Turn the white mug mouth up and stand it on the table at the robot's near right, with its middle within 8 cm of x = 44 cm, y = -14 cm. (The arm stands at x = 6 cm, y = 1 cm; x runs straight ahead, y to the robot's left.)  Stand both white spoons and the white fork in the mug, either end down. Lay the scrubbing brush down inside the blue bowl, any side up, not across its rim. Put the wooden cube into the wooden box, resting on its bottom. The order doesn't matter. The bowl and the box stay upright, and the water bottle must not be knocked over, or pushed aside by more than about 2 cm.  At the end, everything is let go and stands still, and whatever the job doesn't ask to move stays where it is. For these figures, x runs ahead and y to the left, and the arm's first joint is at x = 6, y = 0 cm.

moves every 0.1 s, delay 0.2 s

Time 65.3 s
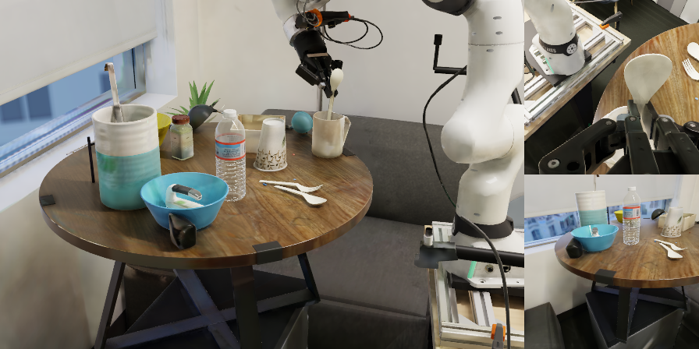C522 R544602626535565432412499453013e604532599

R500526504504497500490
R500525504504497500490
R501523503504497501490
R501522504504497501490
R501520503503497501490
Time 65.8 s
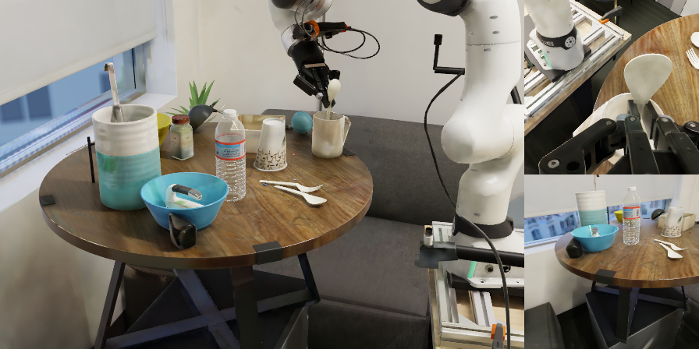C522 R543609627535565432412499453013e603533601

R501519504503497500490
R501520504503497500490
R502518504503497500490
R502515503504497501490
R502512502504496501490
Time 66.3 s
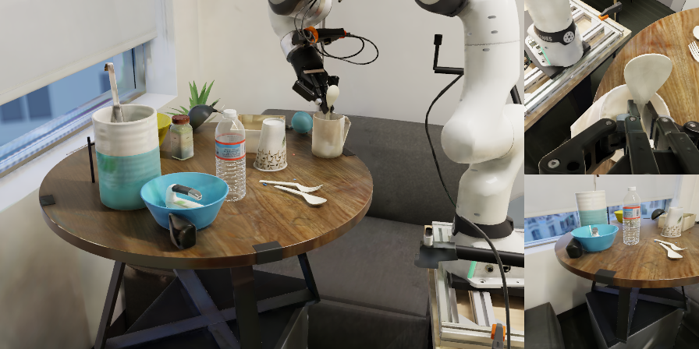C522 R542612628535565432411499454013e602534602

R503510502504496501490
R503509501504497501490
R503509501504497501490
R503507500503497500490
R503504500
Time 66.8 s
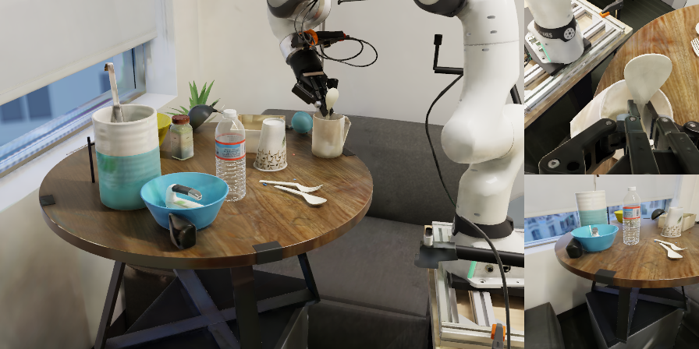C522 R542614629535565433412499453013e602534602

R503501500
R502499500
R502498500
R501498500
hold
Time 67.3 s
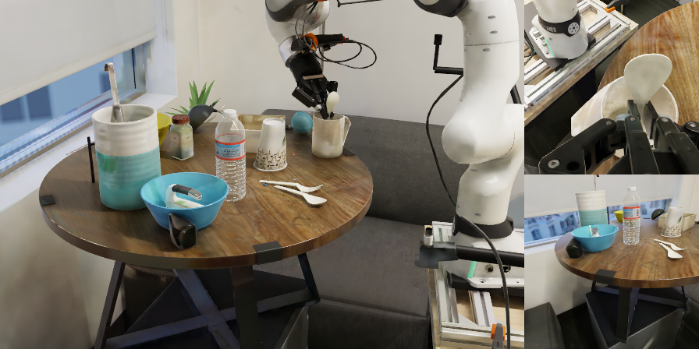C522 R542616629537567435413500450013e602534601

hold
hold
hold
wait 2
R499500500500500500521
R499500500500500500521
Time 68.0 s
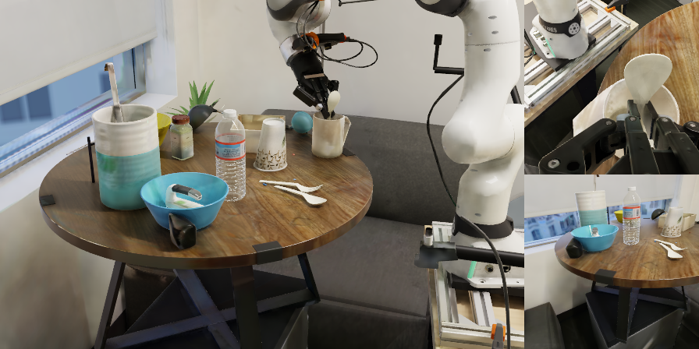C522 R543615629537567436413501450013e602533601

R499500500500500500521
R499500500500500500512
R495488505
R491476510501500501500
R485466496507499505500
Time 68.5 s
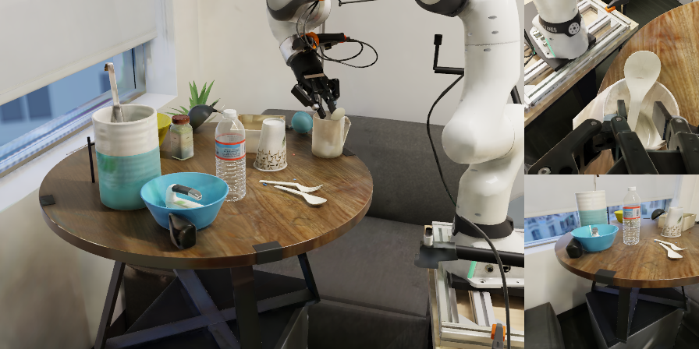C522 R543615629537567436413500450034e602533600

R482459478512498509500
R484463462515497511500
R485469451518498512500
R491479452516500511500
R494487451516501511500
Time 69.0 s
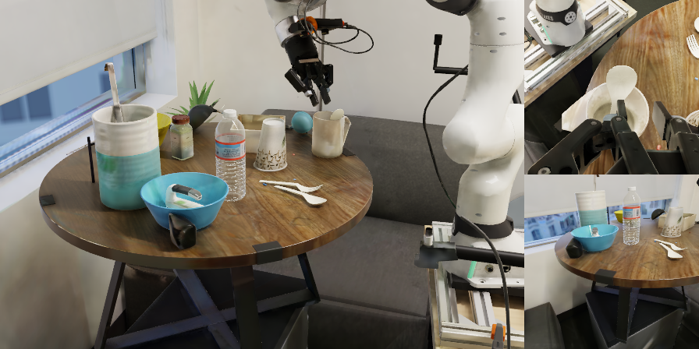C522 R537606626533577446416498446034e606530593

R495493451515502512500
R496497458513502510500
R496502457514502511500
R494505455515502512500
R495506462512503510500
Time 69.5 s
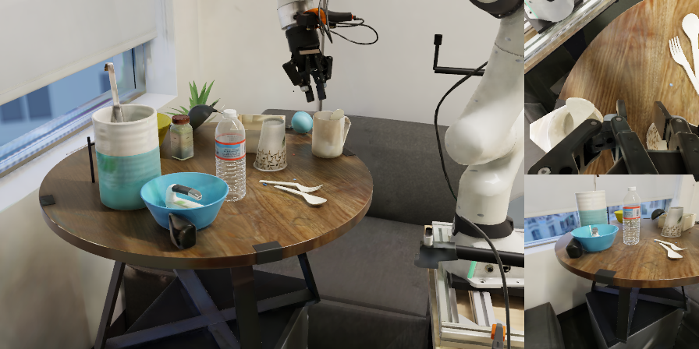C522 R533600610523591465419497441034e618526573

R495511460514502511500
R494515459515502513500
R495515465512502511500
R497519463513502511500
R496522464514502512500
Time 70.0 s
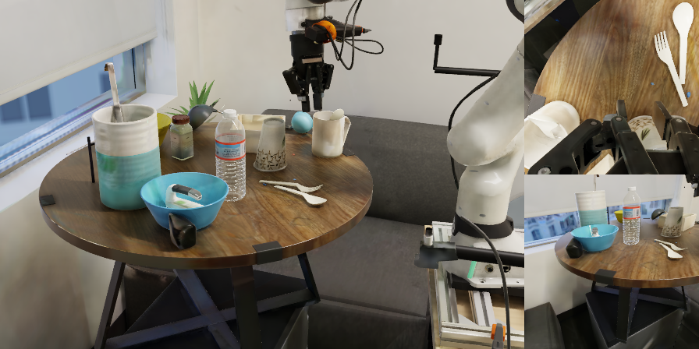C522 R529603596510598483422497438034e631528557

R495521468512502511500e535516471
R496524466513502512500e536518472
R495527466513502512500
R495526469512502511500
R495529468513502512500
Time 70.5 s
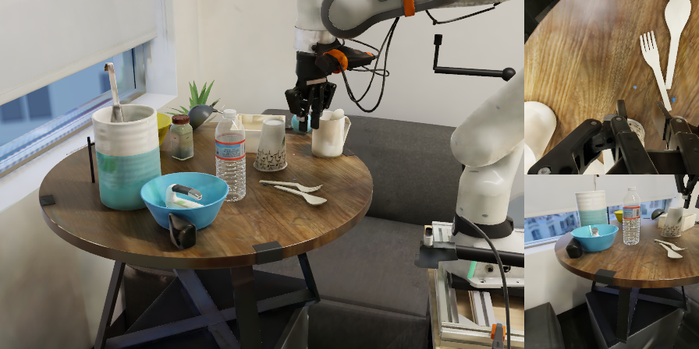C522 R526610584496600502425499434034e643533546

R495528469512502512500
R496527470512502512500
R498519479508502508500
R498515482506503507500
R497513485504503507500
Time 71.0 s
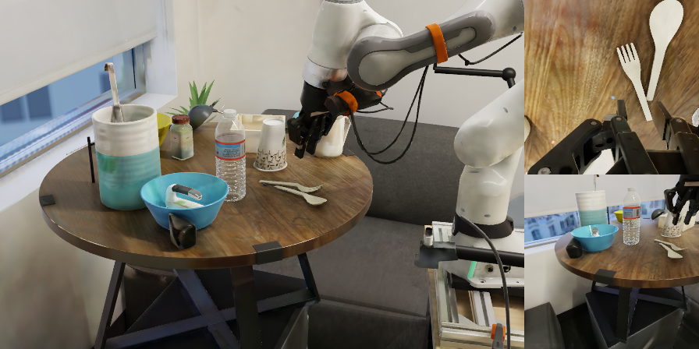C522 R523621573483597519427501432034e652539539

R495513484504503507500
R496513484503502506500
R497511485502502505500
R498510486501503504500
R498509487501503504500
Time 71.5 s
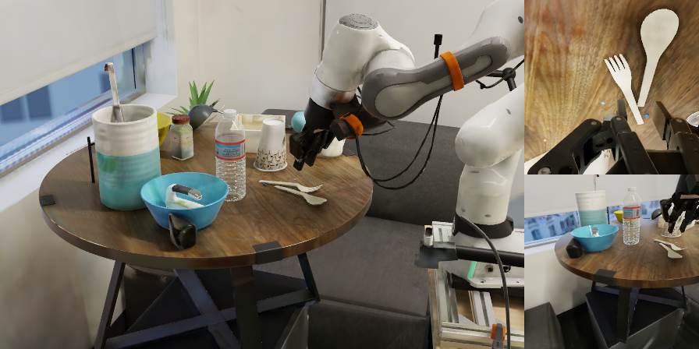C522 R522625569475593528428502431034e655543535

R498509487501503504500
R498509487501502504500
R499507488500503503500
R499505490499503502500
R499504492498503502500
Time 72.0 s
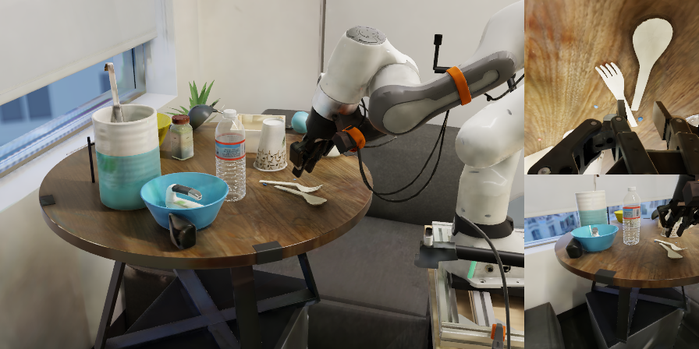C522 R522628566472590532428502430034e657544533

R499503493497503501500
R499503493497503501500
R499503493497503501500
R499503494498502501500
R499502496
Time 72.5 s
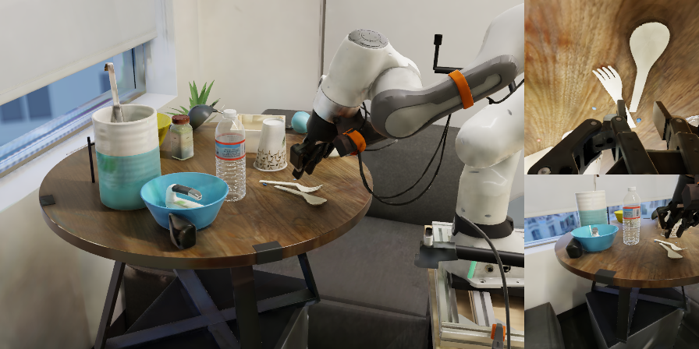C522 R521628565471590532428502431034e657545533

R499501498
hold
hold
hold
R499506500500500500492
